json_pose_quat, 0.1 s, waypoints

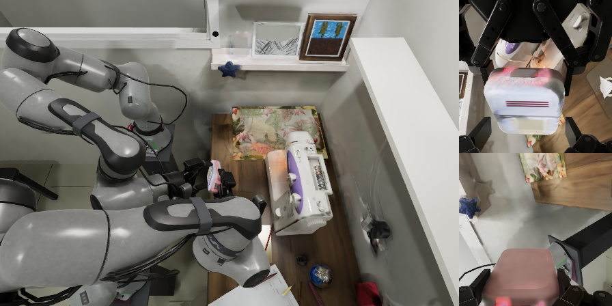R 333 -46 307, -30 86 -42, -25 -49 -84, 81. L 300 -24 303, 72 49 -49, -24 -49 -84, 88. Camera 376 -380 1064, -1 50 -86, 100 1 0
{"right": {"position": [0.333, -0.046, 0.307], "rotation": [0.504, -0.841, 0.031, 0.194], "gripper": 0.081}, "left": {"position": [0.300, -0.024, 0.303], "rotation": [0.408, -0.811, 0.297, -0.296], "gripper": 0.088}}

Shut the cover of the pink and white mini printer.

{"right": {"rotation": [0.505, -0.840, 0.027, 0.194], "gripper": 0.041}, "left": {"position": [0.308, -0.024, 0.301], "rotation": [0.411, -0.810, 0.298, -0.295]}}
